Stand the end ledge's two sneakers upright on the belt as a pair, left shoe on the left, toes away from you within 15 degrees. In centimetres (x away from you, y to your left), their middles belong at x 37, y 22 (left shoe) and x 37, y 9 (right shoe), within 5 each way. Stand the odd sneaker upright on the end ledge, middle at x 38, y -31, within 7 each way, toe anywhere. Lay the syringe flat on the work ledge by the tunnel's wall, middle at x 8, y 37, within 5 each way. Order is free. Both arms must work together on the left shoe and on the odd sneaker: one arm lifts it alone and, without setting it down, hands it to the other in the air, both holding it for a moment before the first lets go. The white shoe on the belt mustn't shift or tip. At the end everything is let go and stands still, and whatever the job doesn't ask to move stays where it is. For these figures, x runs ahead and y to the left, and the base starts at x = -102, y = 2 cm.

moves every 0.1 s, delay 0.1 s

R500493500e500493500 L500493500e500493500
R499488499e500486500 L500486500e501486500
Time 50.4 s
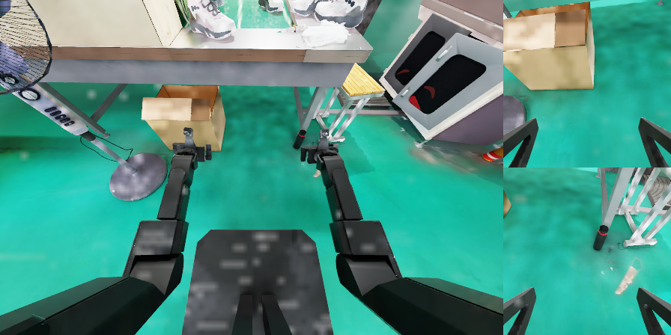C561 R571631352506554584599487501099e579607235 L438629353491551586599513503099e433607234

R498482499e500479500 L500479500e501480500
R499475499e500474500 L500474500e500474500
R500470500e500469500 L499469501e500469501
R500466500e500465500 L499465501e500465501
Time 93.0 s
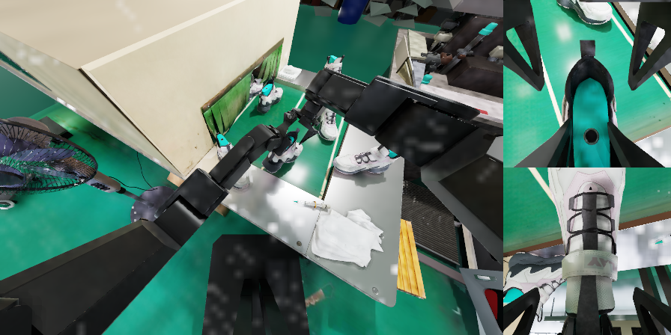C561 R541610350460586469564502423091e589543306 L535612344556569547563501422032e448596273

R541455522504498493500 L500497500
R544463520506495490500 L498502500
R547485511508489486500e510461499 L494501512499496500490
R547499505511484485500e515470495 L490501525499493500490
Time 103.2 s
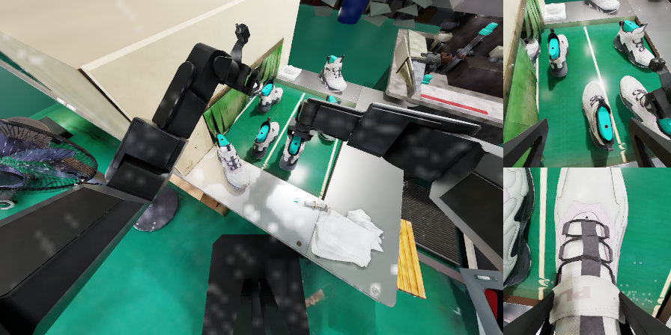C561 R549626359504599511594500465051e591552302 L498569373550561562578500437079e426574291

R492504520500510500490
R498510514501506500490
R502511510501504500490
R501510507
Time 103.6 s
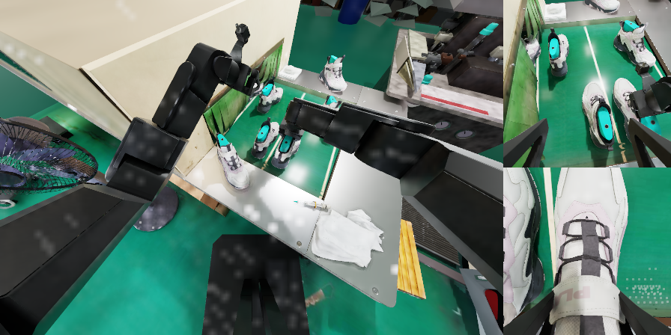C561 R545633363505599508589499455051e580555305 L498569373550561562578500437079e426574291

R499503508
R498497509
R497497508
R499496508
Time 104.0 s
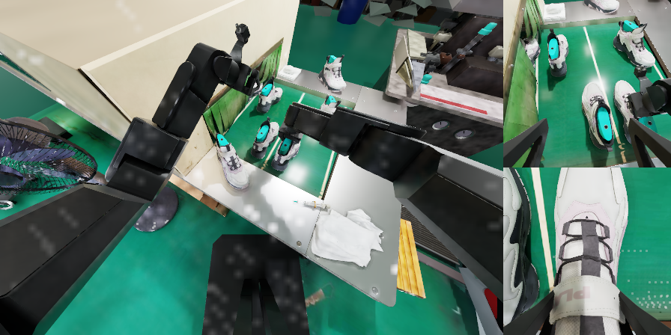C561 R545636363505600507588499453051e578558305 L498569373550561562578500437079e426574291

R499495509
R499496508
R499496508
R500495508
R500495508503499500490
R500496508
R500496506503499500540
R501497504503499500540
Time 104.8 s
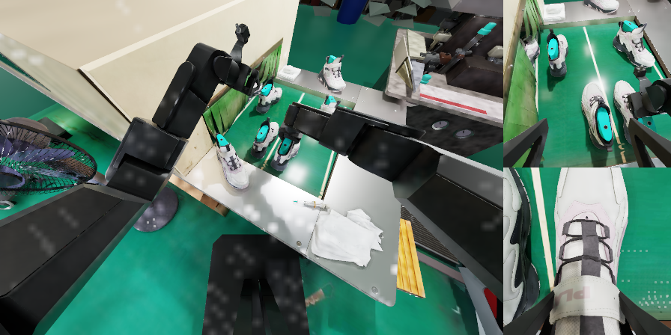C561 R545636363505600508588499453054e577558305 L498569373550561562578500437079e426574291

R500498500501499501535
R501499497500500500514
R501488497
R500477497
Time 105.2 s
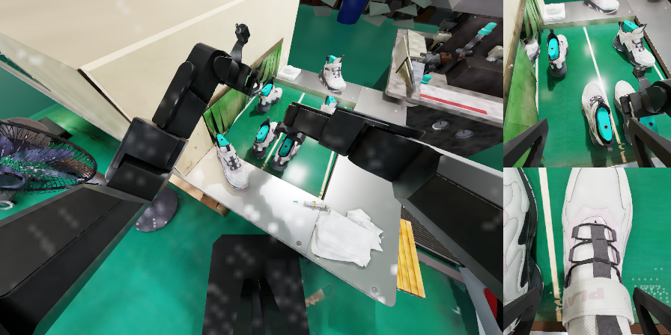C561 R543636363505599509588500453091e578557305 L498569373550561562578500437079e426574291

R500454499
R503435502
R501425504506493500500
R498431499507489500500
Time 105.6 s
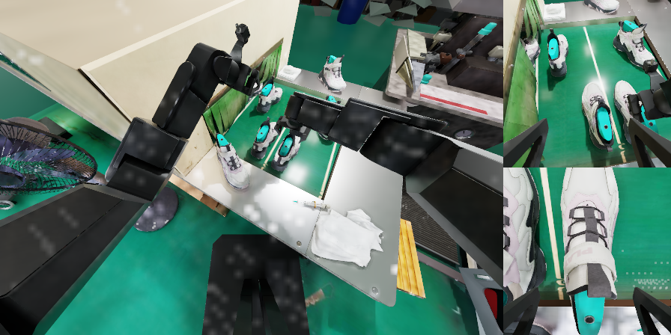C561 R543621360505600507588499453091e583551305 L498569373550561562578500437079e426574291

R498451486508482498500
R498464480509477497500
R497472476510474497500
R496474475511473498500e530488488
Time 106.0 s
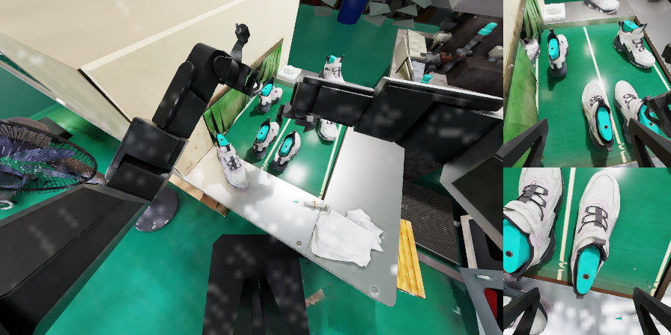C561 R541605354503598518597501475091e593541305 L498569373550561562578500437079e426574291

R488479474514473499500e525497487
R481487469514475500500
R467500464516477501500
R459510461517479502500
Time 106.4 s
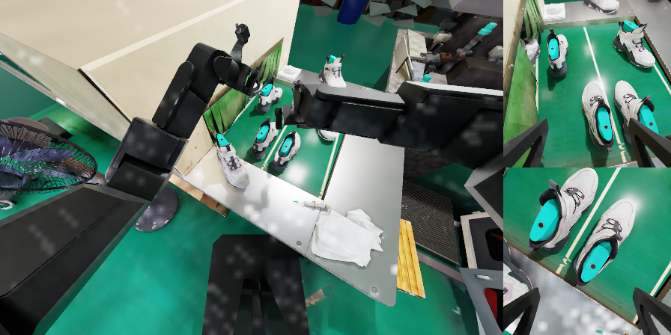C561 R534597347495591541600501510091e600541302 L498569373550561562578500437079e426574291

R450519459516481504500
R442522461517483506500
R434524461517483507500
R437526461516484507500
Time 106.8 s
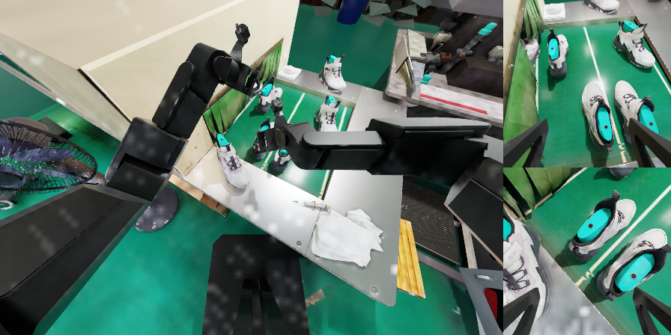C561 R515602336478574564595500532091e594554299 L498569373550561562578500437079e426574291

R444525465514487507500e469551482
R448524469514488507500e472550478
R465525478508493505500
R478517488506496502500
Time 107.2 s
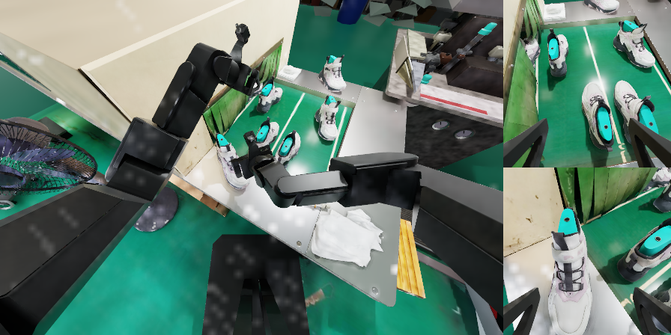C561 R492609323457554573587502550091e583573294 L498569373550561562578500437079e426574291

R492507499504498500500
R497506499
R501504500
R501504499
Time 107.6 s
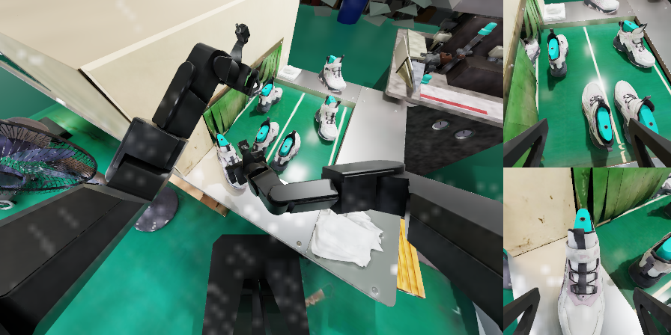C561 R488611322454550574586501552091e579577292 L498569373550561562578500437079e426574291

R501503500
R501504499
R501502500
hold
hold
